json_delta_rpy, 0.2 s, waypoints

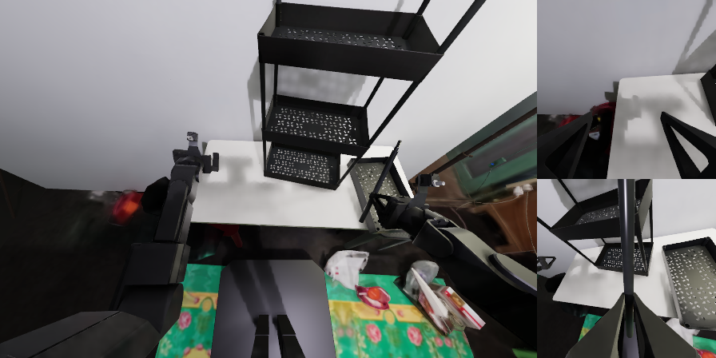R 403 -264 264, 79 25 -56, 9 -95 -28, 11. L 615 278 176, 85 10 -52, 2 -99 -16, 99. Base. Camera 218 26 685, 50 0 -87, 0 -100 0

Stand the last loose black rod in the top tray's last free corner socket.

{"right": {"position": {"x": 14.4, "y": 36.6, "z": 42.9}, "rotation": {"roll": 2.4, "pitch": -6.6, "yaw": 1.0}, "grip": 0.00}, "left": {"position": {"x": 0.0, "y": 0.1, "z": 0.0}}}
